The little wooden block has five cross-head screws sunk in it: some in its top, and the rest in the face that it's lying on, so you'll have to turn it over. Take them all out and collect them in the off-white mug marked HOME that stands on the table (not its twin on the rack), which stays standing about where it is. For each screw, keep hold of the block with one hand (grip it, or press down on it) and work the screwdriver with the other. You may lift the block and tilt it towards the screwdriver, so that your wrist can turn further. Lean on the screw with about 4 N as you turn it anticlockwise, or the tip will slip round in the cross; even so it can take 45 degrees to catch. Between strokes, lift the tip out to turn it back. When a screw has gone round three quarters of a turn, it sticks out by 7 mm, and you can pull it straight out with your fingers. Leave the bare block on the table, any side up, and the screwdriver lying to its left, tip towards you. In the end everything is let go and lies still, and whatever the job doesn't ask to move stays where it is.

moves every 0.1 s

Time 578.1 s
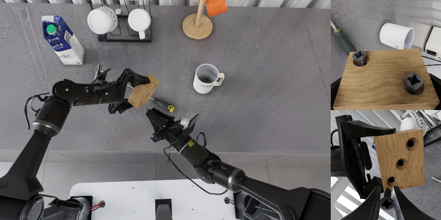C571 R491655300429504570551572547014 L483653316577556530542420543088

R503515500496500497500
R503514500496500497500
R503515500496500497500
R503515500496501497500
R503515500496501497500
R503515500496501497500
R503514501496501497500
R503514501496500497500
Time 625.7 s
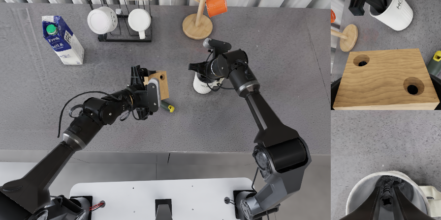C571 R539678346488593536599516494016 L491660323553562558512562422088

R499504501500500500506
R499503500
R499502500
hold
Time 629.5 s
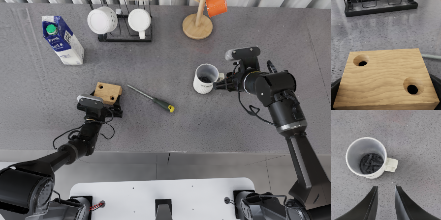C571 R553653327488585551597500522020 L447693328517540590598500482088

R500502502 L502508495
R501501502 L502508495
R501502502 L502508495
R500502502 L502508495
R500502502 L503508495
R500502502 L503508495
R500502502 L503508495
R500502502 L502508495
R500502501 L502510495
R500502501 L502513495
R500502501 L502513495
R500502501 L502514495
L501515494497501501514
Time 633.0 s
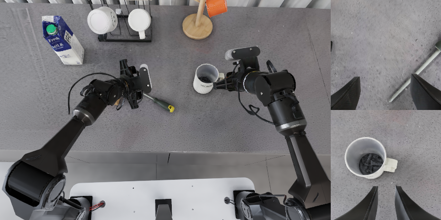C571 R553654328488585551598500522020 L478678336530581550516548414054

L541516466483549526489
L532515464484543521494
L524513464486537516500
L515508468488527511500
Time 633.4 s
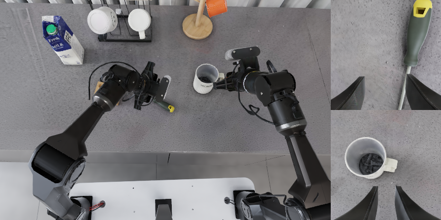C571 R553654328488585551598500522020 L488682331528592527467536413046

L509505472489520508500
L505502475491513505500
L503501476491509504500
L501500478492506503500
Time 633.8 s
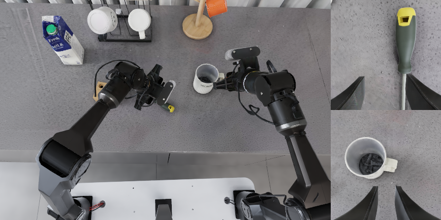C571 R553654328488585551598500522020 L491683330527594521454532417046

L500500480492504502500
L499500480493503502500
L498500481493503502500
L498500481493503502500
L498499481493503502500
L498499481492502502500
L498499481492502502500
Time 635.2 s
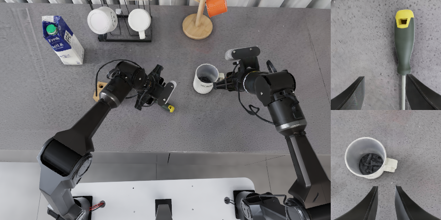C571 R553654328488585551598500522020 L491684329527594520453531417046

L495513479493503502500
L496509481494503501500
L497503482494502501500
L498499483494502500500
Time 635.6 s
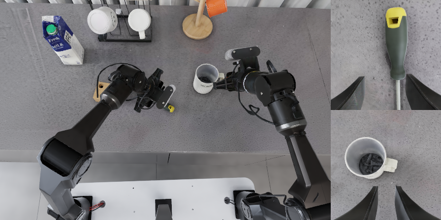C571 R553654328488585551598500522020 L490687328526595519451530418046

L498497483494501500500
L497497483494501501500
L497498483494501501500
L497498483494501501500
L497498483494501501500
L497498483494502501500
L497498483494502501500
L496498483494501501500
L497498483494501501500
L497498483494501501500
L497497483494501501500
L498503482493502501500
L499508480492502502500
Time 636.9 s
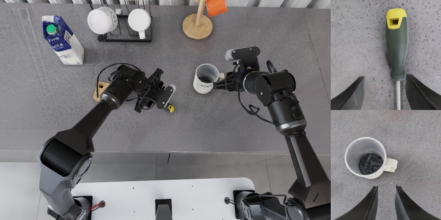C571 R553654328488585551598500522020 L491688328527595518451530418046

L500516478490501503500
L502523477488501503500
L503523477489501503500
L502519478490501502500
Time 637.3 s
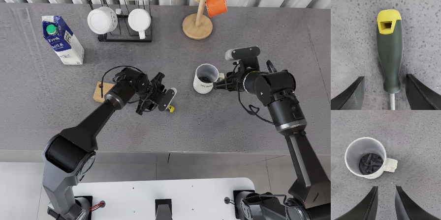C571 R553654328488585551598500522020 L491694327525596515450526417046

L501512479491501502500
L500508480491501502500
L499505480492501502460
L499504480492501501460
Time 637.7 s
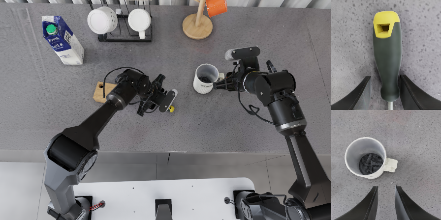C571 R553654328488585551598500522020 L492696327525596514450525417026

L499504480492501501468
L498502481492501501480
L498502480492501502480
L498503480492501502480
L498502480492501502490
L498502480492501502490
L498503480492501502490
L498502480492501502490
L498502480492501502490
L498502480492501502490
L498502480492501502490
L498502480492501502490
L498503481492501502490
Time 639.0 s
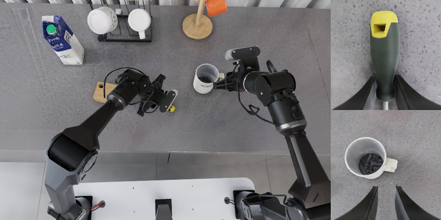C571 R553654328488585551598500522020 L492696326525596513450525417020

L498502483493501501490
L497502486494501501490
L497502488495500501490
L497502489495500501490
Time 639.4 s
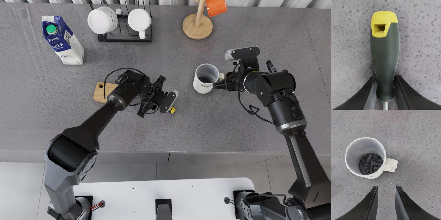C571 R553654328488585551598500522020 L493696325526596512450523416020

L497502490495500502490
L497502490496500502490
L497502490496500501490
L497502490496501501490
L497502491496501502490
L497502491496501502490
L497502491496501501490
L497502491496501501490
L497502491496501502490
L497502491496501502490
L497502491496501501490
L497502491496501501490
L496502491496501502490
L497495492497501501490
L497488492498501500490
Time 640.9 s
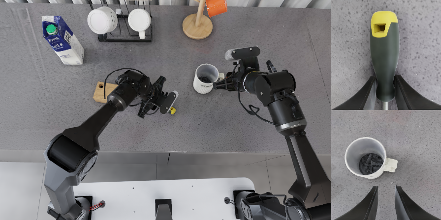C571 R553654328488585551598500522020 L493696324525596511451522416020

L493469493501498498490
L490451497504496495490
L472441508504481493490
L455441518502467492490
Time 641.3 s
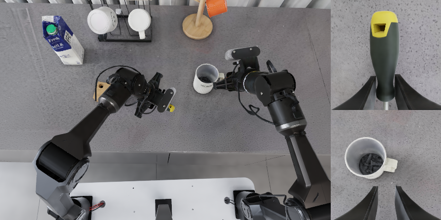C571 R553654328488585551598500522020 L489684323528595515460526412020

L436457527497450492490
L425473530494441493490
L419486528491436493490
L416494524490434492490
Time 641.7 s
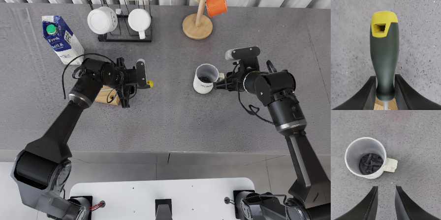C571 R553654328488585551598500522020 L467676331522594526524520405020

L415496518491434492490
L414496514493434492490
L414500510494434492490
L414505507494434492490
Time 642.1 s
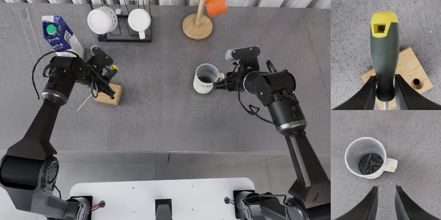C571 R553654328488585551598500522020 L443677334510595528584507446020

L424522506492442495490
L434536508491450497490
L454543508492467499490
L469544508493480501490
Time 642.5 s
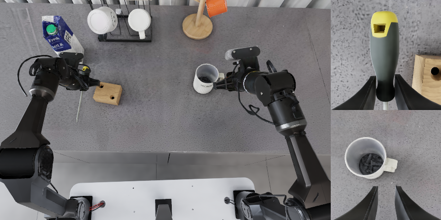C571 R553654328488585551598500522020 L426688335503598521600498496020

L481532507496491502490
L486521506498496503490
L488512505500498503490
L488508503500499503490
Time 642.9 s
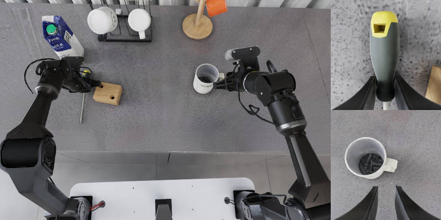C571 R553654328488585551598500522020 L425695336502598517600497502020

L489504502500500503490
L489503502500500503490
L489503502500500503522
L489503502500500503522
L489502502500500503518
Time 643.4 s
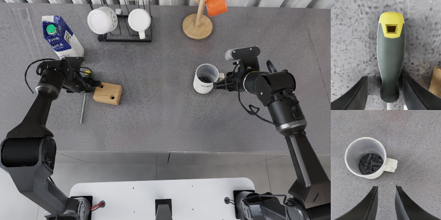C571 R553654328488585551598500522020 L425696336502598517600497502040

L490501501500500503500
L492500501
L493500501
L493499501
L493499501
L493499501
L493499501
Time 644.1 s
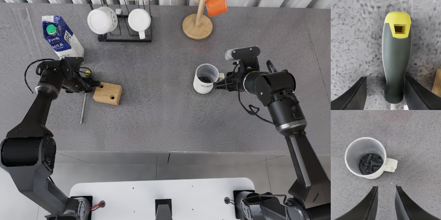C571 R553654328488585551598500522020 L424696336502599517600498502041

L493499501
L494499501
L496499500
L498500500
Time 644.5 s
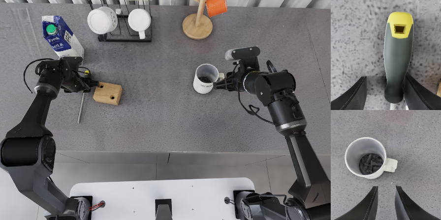C571 R553654328488585551598500522020 L422696336500598517600499502041

hold
hold
hold
L501492499501500500500
L501485497502500500500
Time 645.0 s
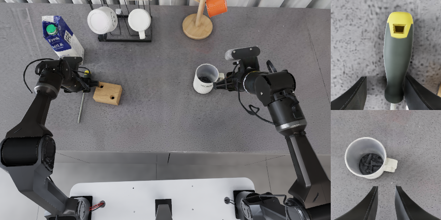C571 R553654328488585551598500522020 L422696336500598517600500502041

L501466493505500500500
L502449488507500500500
L502444483508500500500
L502447482508500500500
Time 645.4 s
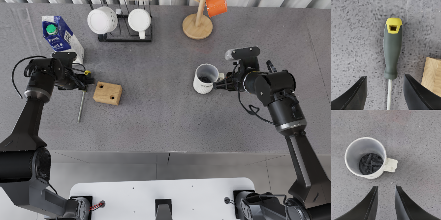C571 R553654328488585551598500522020 L422682334500597526600500502041

L502461484506500500500
L501474486503500500500
L501486489
L501492492500500500500
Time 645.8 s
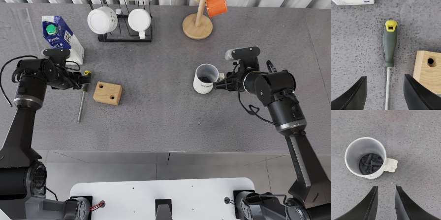C571 R553654328488585551598500522020 L423673331499595531600500502041

L501496494
L501498496
L501500497
L501500497
L501501497
L501500497
L501500497
L501501497
L501500497
L501500497
L501500497
L501500497
L501500497
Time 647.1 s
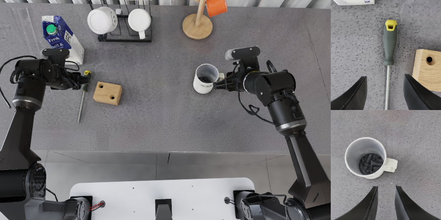C571 R553654328488585551598500522020 L423672330499595531600500502041

L501501498
hold
hold
hold
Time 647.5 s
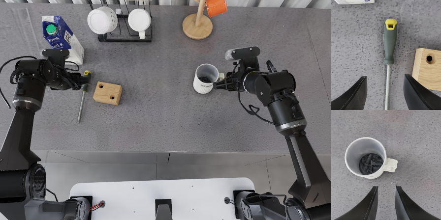C571 R553654328488585551598500522020 L423672330499595531600500502041

hold
hold
hold
hold
